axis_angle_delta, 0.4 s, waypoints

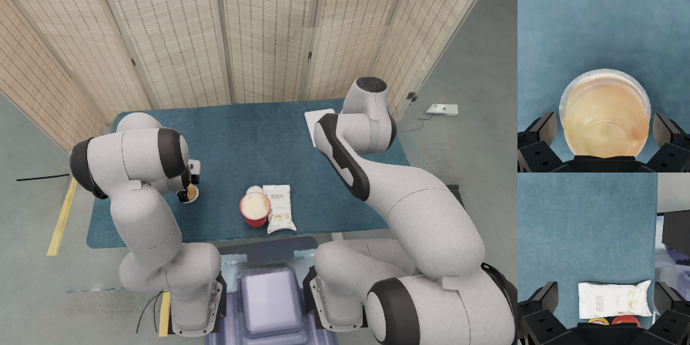R 332 -243 324, 1 1 -100, -100 0 -1, 85. L 388 321 28, -1 0 -100, -100 -3 1, 85. Camera -181 20 1123, 51 0 -86, -3 -100 -1

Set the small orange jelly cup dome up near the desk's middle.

left position: 0.1 0.0 -0.7; rotation: -0.99 -0.13 -0.01 0.4; gripper: 4.5
